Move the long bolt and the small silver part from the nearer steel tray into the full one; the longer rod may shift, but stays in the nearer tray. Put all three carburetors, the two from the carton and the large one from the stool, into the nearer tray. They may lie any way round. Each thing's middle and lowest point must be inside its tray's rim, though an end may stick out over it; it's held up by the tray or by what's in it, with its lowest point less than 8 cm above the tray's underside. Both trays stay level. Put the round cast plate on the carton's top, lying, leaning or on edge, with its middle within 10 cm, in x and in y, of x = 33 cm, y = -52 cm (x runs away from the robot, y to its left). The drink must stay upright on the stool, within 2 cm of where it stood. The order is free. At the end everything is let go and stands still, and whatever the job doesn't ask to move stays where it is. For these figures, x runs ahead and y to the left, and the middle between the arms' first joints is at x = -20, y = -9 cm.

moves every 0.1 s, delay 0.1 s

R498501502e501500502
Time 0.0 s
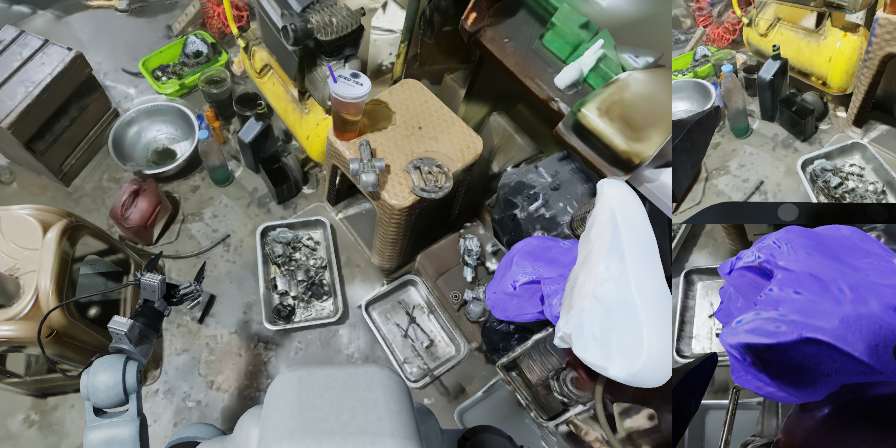C565 R639746318470583546584501554102e633691199 L416743341521527594598500478101e411755186

R493506509501498500500e503500506
R484512518502496501500e506500513
R474519525502494502500e508500520
R466525531502493503500e510500526
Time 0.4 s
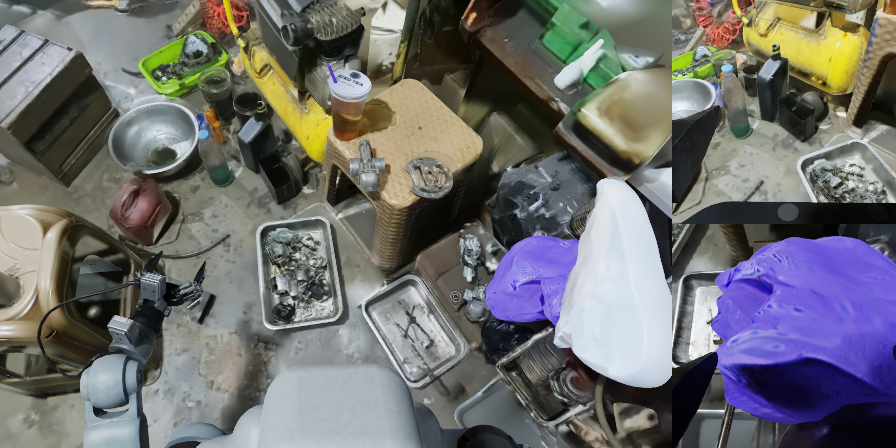C565 R634750325467582547582500557102e635691204 L416743341521527594598500478101e411755186

R457530536503492503500e511501532
R449534538503492504500e511502536
R440537538503492506500e510502541
R433540537503493507500e509502545
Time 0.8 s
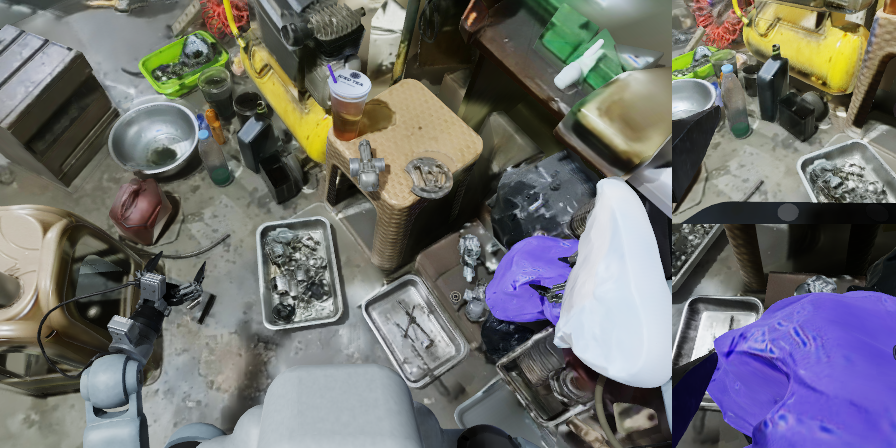C565 R615762343457576549575500566102e639692218 L416743341521527594598500478101e411755186

R428544533503495507500e507503548
R425546527501497508500e504505551
R423549520499498508500e501506554
R425551514498500508500e497507556
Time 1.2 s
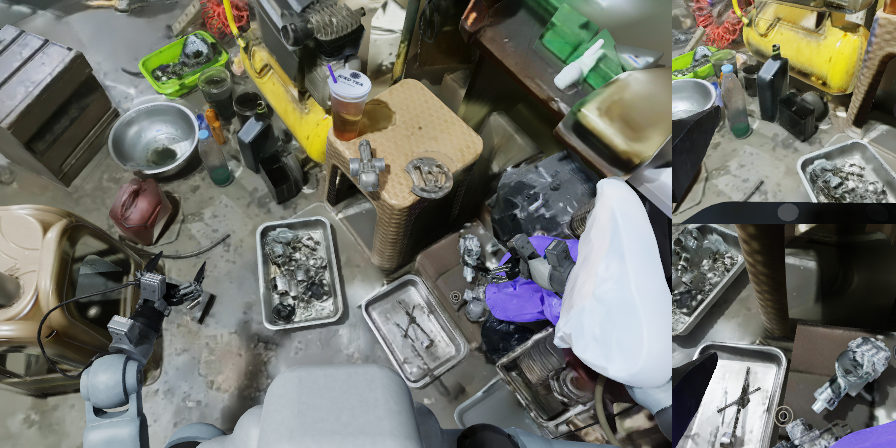C565 R586779358448568551573505568102e642693238 L416743341521527594598500478101e411755186

R429555505497503507500e493508555
R437558497495505505500e490508555
R443558490493507503500e486509555
R453560483492508500500e482510553
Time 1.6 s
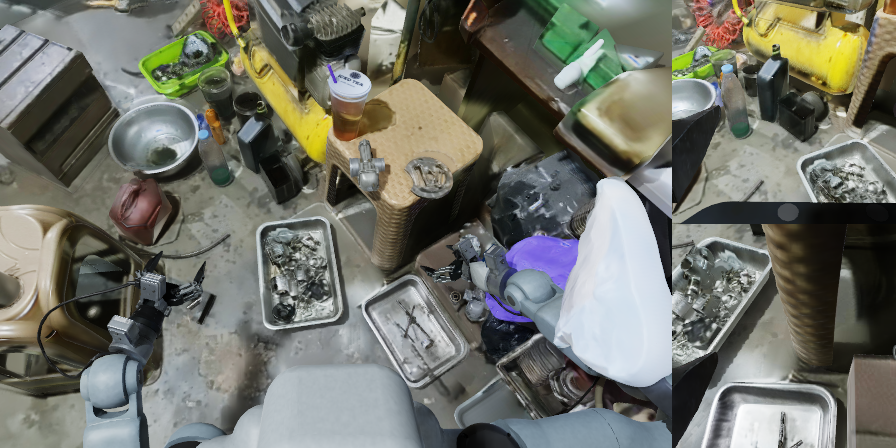C565 R560801362447566553578514561102e639697261 L416743341521527594598500478101e411755186

R463562474491508498500e479510550
R475562469490509496500e477511546
R486560464490510493500e475511543
R495555461490509491500e474510539
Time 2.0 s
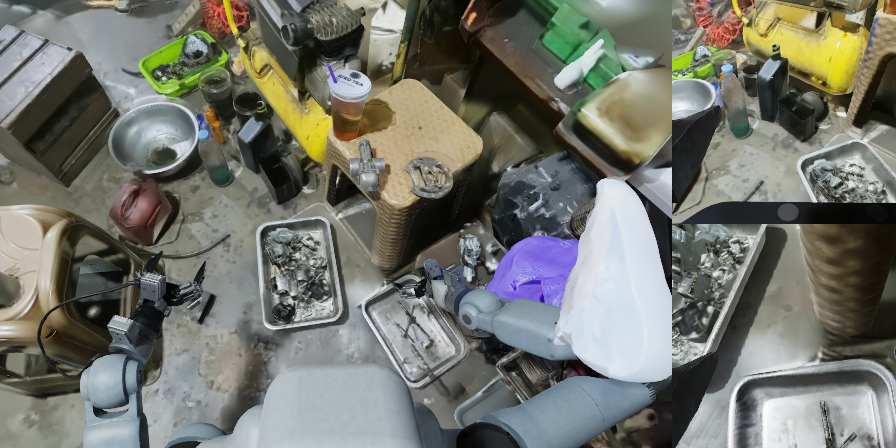C565 R549826352459575552587517545102e631701280 L416743341521527594598500478101e411755186

R502550460491508490500e475510534
R510543463493507489500e475509530
R514536463493506489500e477508526
R516529468494505490500e480507521
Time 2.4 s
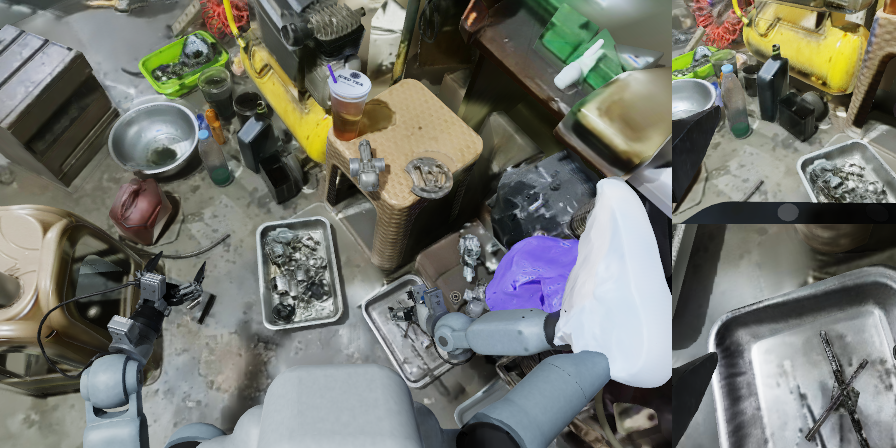C565 R552843338477586546594508533102e622705293 L416743341521527594598500478101e411755186

R514521475496504491500e483506516
R511514481497502493500e488505511
R505508488498501497500e493502506
R502503495e497501503
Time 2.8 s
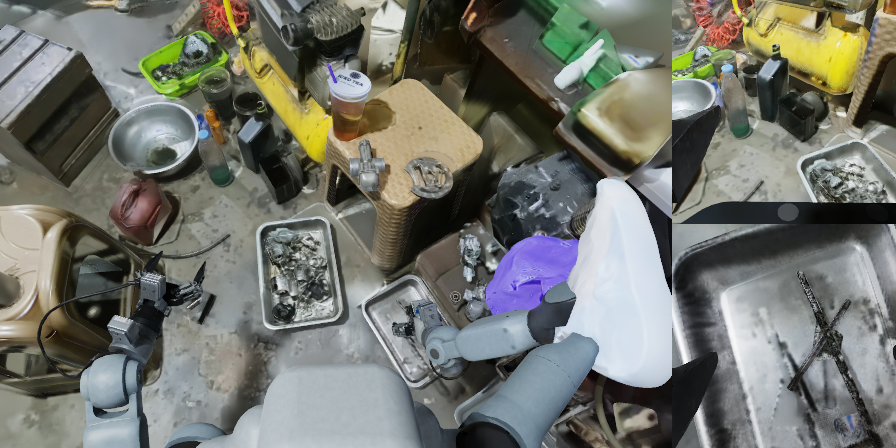C565 R557850330487589543596500529102e617706299 L416743341521527594598500478101e411755186

R501501498
hold
hold
hold
R500505499497506500488
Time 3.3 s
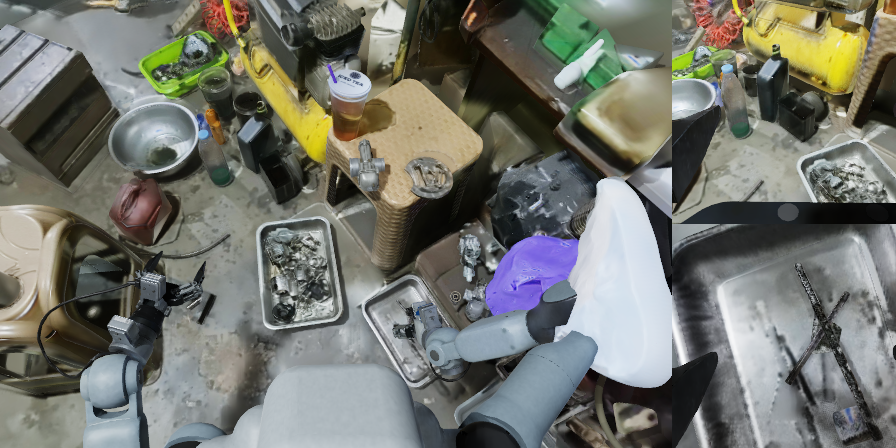C565 R557850330487589543596500528102e615707300 L416743341521527594598500478101e411755186

R500510498495511500488
R499513500494514500478e482505515
R501514499493516500484e478503518
R501513502493514499476
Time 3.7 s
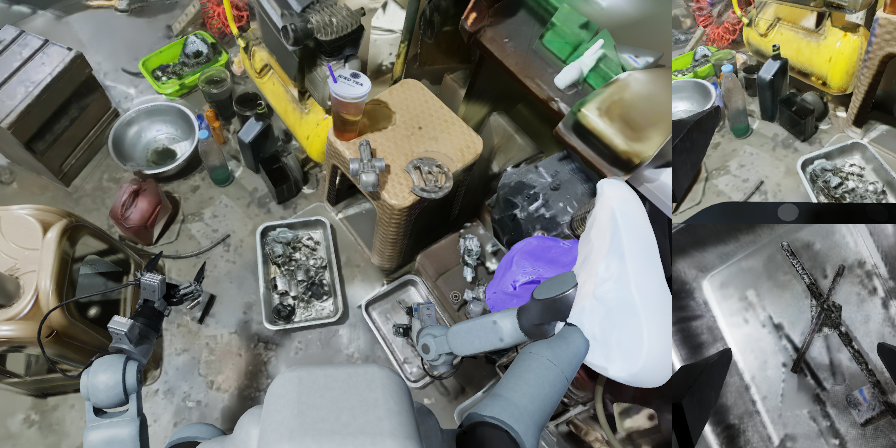C565 R557855327495593535600503508080e612709302 L416743341521527594598500478101e411755186

R502513502493515499483
R500514501494516500476
R500514500493516500483e481504512
R501515500493515500476e478502515
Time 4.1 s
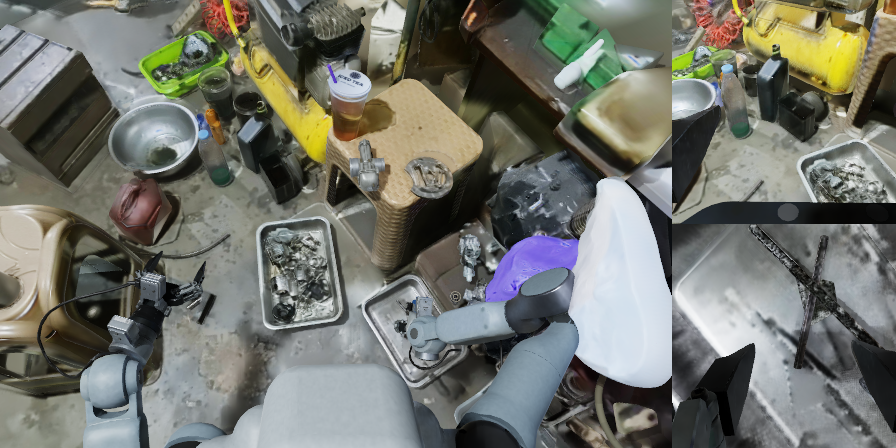C565 R558861325502597524599502483053e607713305 L416743341521527594598500478101e411755186

R502513505495513499483
R504513504496511499484
R500514502497508500491
R500514503498505500495
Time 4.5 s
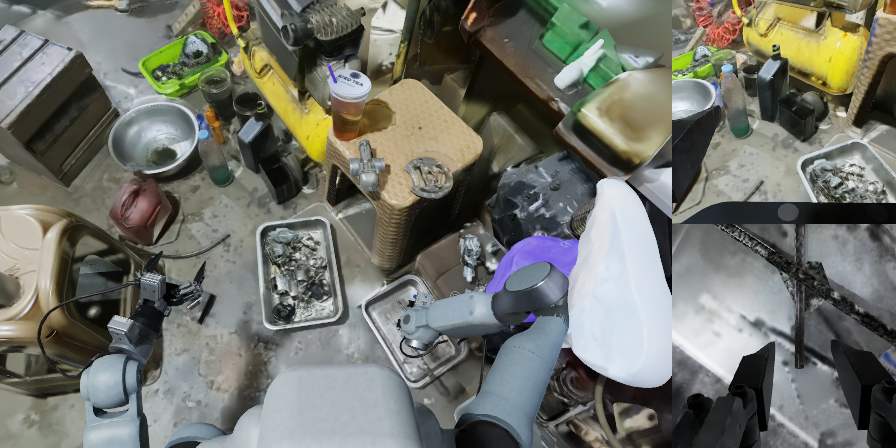C565 R558866326506598517595500468032e602715308 L416743341521527594598500478101e411755186

R501515503
R501513504
R501511503e491505503
R501506502500500500469
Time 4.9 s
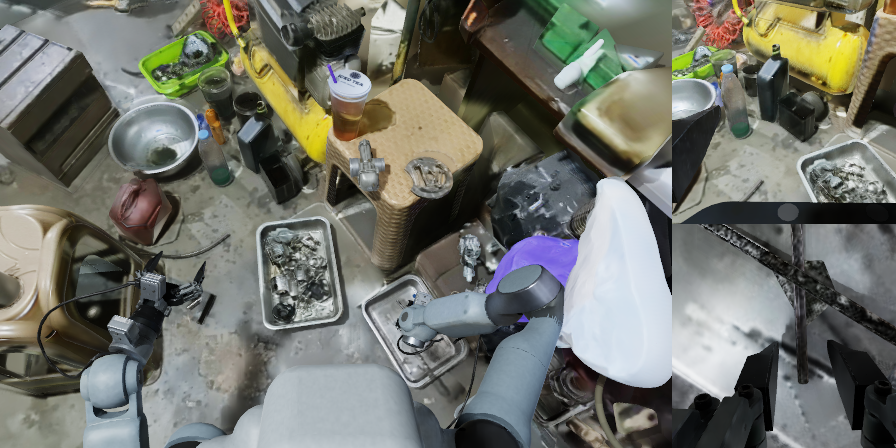C565 R558871327506599516594500466031e600719309 L416743341521527594598500478101e411755186

R501502501500500500469
R501501500500500500480
hold
hold
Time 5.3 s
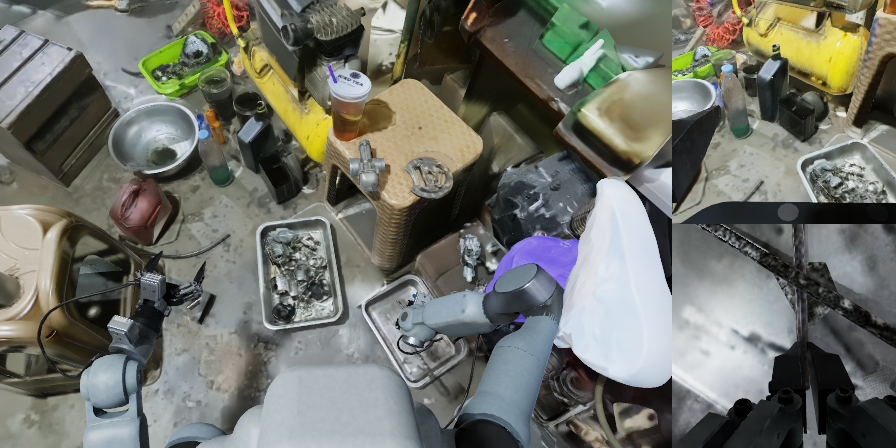C565 R559872328506599516594500466005e599719309 L416743341521527594598500478101e411755186

hold
R498500495
R495500490
R494500490
R493499489
R493499487
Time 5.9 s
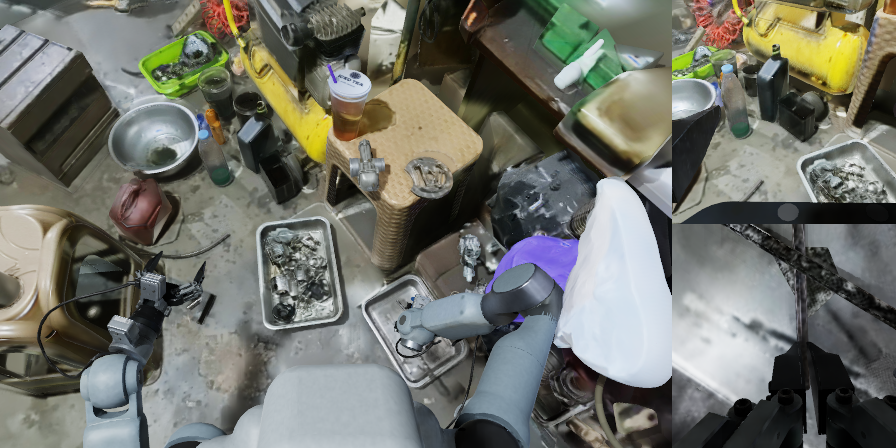C565 R557872325506598517594500466005e598719310 L416743341521527594598500478101e411755186

R494500489
R494500489
R493499488
R493499490
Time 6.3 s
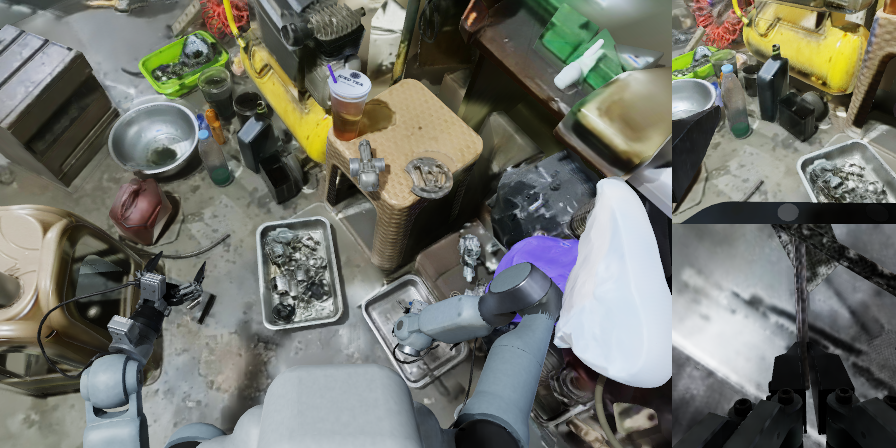C565 R555871321506598516594500466005e597719310 L416743341521527594598500478101e411755186

R493498490
R493497489
R494498490
R496493495
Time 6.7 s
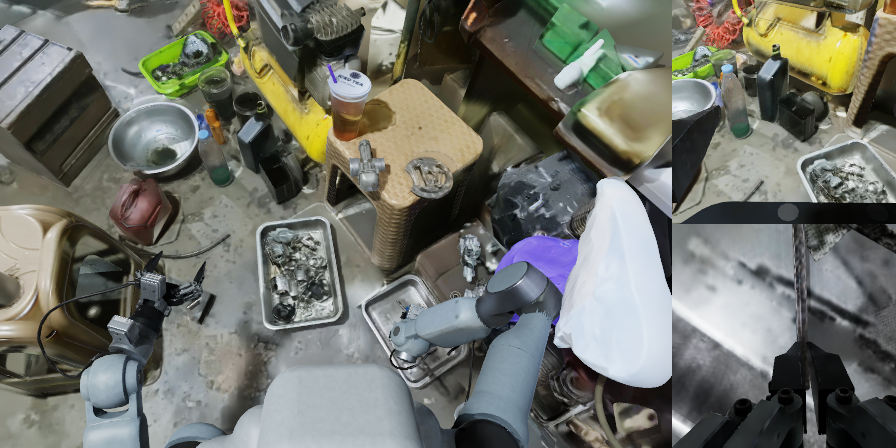C565 R553871318506599516594500466005e596719311 L416743341521527594598500478101e411755186

R498488498
R498484501
R499484503
R499490503
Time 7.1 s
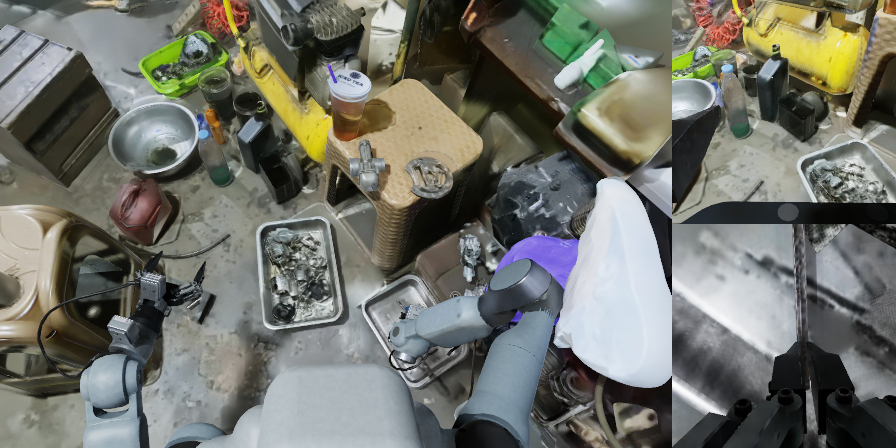C565 R552866317506599516594500466005e598716311 L416743341521527594598500478101e411755186

R499490503e509496496
R499487503e510494496
R497490503
R497490504
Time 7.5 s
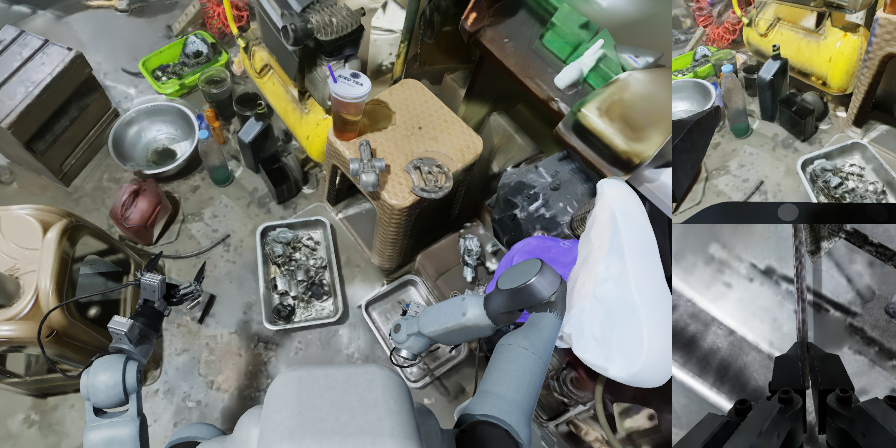C565 R552862318506599516594500466005e600714310 L416743341521527594598500478101e411755186

R499487504
R498490504
R498490503
R499487503
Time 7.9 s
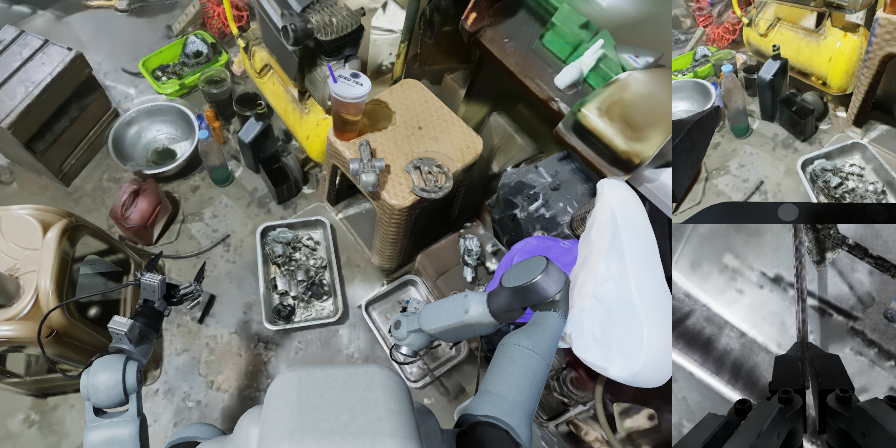C565 R552859319506599516594500466005e601711310 L416743341521527594598500478101e411755186

R499490504
R499496502e506500497
Re505502496
R499499499
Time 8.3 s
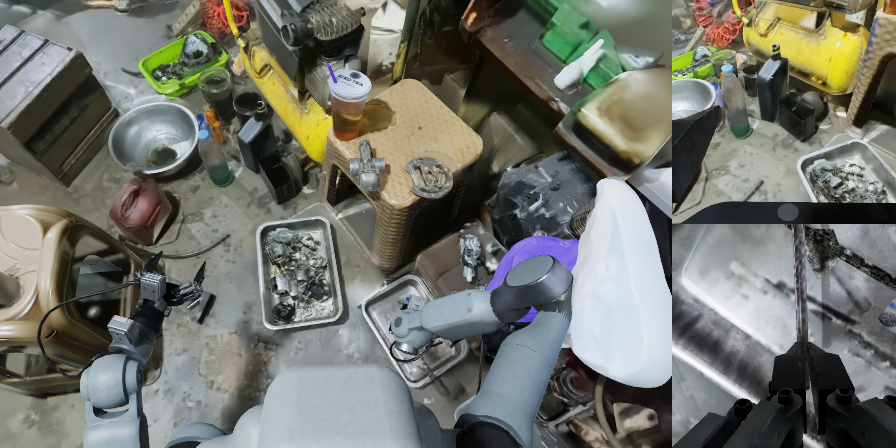C565 R552856321506599516594500466005e602710310 L416743341521527594598500478101e411755186

hold
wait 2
R487500509500497501496e493501504
R455502531501490504496e473503514
R414501557503482509496e449505524
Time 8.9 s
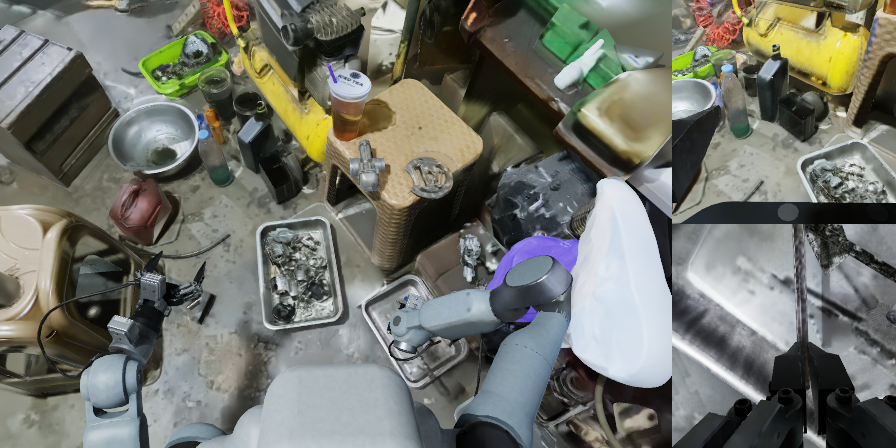C565 R545857324503599515596502473005e596711313 L416743341521527594598500478101e411755186

R383494566504478512496e432505526
R374484560503478511496e427503522
R385479544502482510496e435502514
R424483528502489507496e458501507
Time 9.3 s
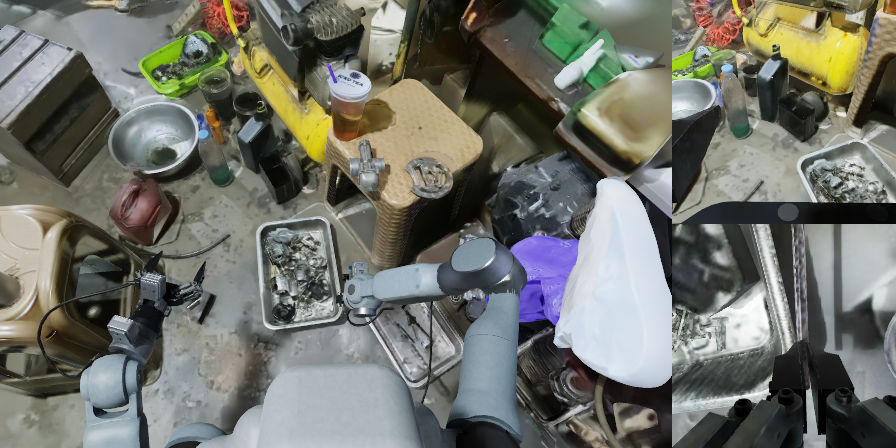C565 R496852346481597515598518504005e575712321 L416743341521527594598500478101e411755186

R471493513501496503496e483500502
R496499506
R501500503
R500500502
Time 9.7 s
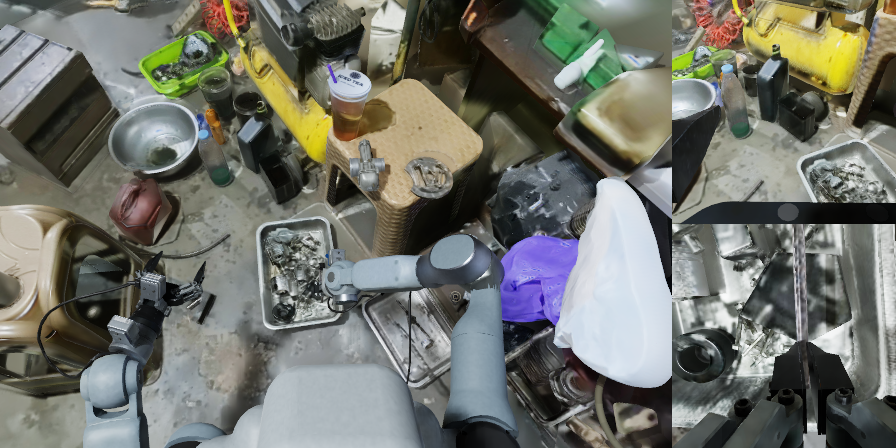C565 R489851349478596515598521508005e567713323 L416743341521527594598500478101e411755186

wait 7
R497504501
R495509502
R495514501e499520495
R495515500e501522494
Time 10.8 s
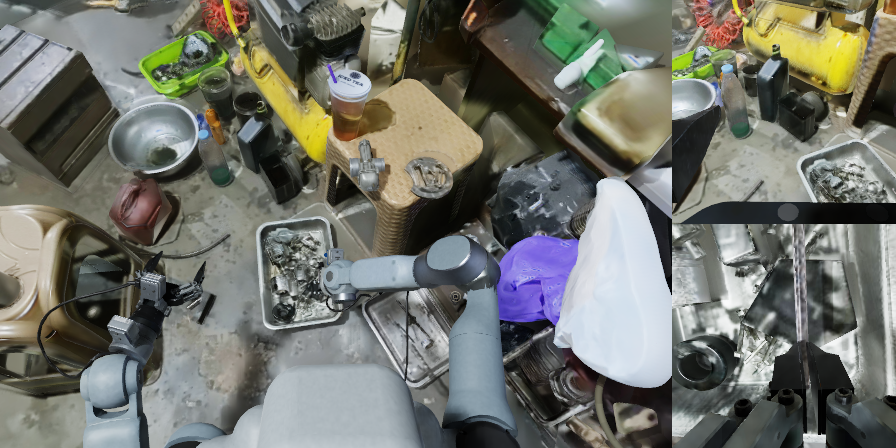C565 R488853351478596516597520509005e565715322 L416743341521527594598500478101e411755186

R496515500
R497514501
R497513501
R499513500
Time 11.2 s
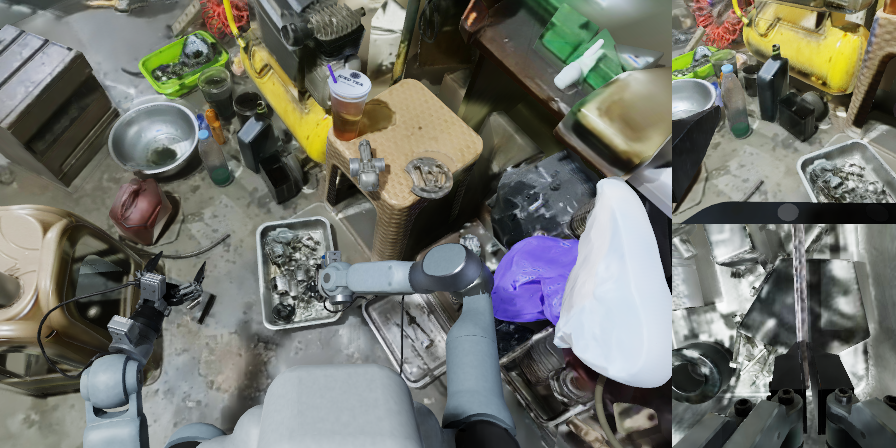C565 R486859351478596516597521508005e564721321 L416743341521527594598500478101e411755186

R501508499500500499524
R501504498500500499524
R500501499500500500519
R501501499500500500506
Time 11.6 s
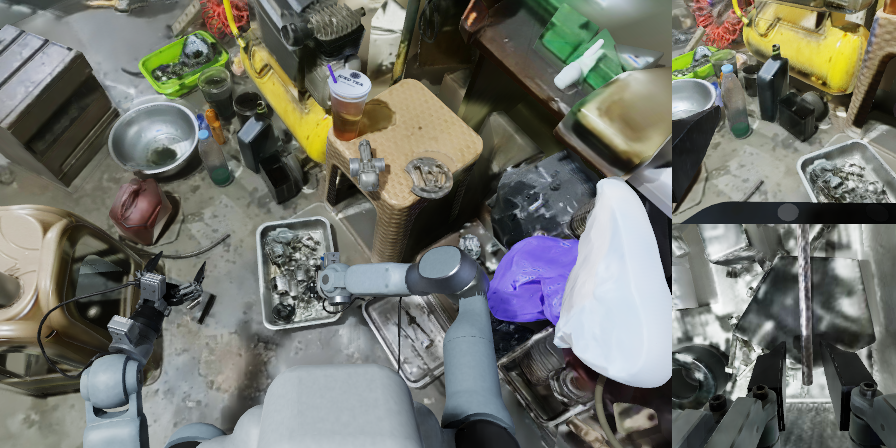C565 R486860351479596516598520508026e563723320 L416743341521527594598500478101e411755186

hold
hold
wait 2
R502496499
R502490499500499500500
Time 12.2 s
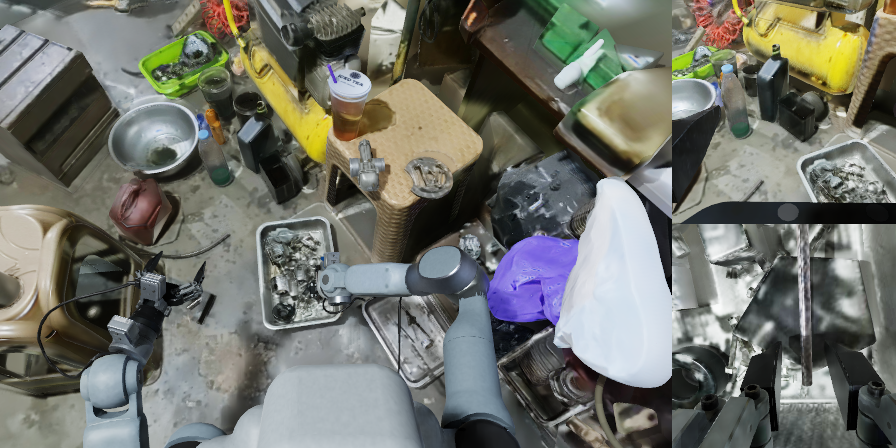C565 R486860351479596515598520508027e563722321 L416743341521527594598500478101e411755186

R502486500500494499500
R502485500499491498500
R503486501498488498509
R502486501498485498509e501486504
